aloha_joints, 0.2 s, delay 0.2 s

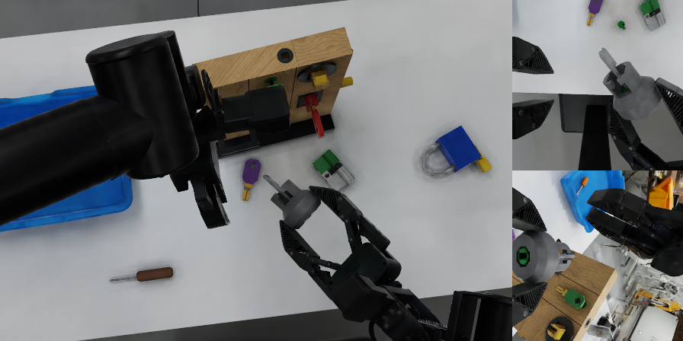R joints -12 -57 63 -132 -23 22 -31, 368 -42 287, 78 49 -39, 61 -71 35, 60. L joints -99 25 -113 -92 58 56 -56, 378 76 296, -38 -13 -91, -92 -3 39, 31. Camera 233 38 1178, 22 -2 -98, -11 -99 0
[-1.734, 0.429, -1.978, -1.601, 1.004, 0.983, -0.975, 0.30, -0.206, -0.998, 1.106, -2.308, -0.393, 0.377, -0.542, 0.58]

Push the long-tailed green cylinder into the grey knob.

[-1.549, 0.609, -1.781, -1.688, 1.091, 1.025, -0.602, 0.32, -0.112, -0.904, 0.950, -2.234, -0.579, 0.335, -0.658, 0.18]
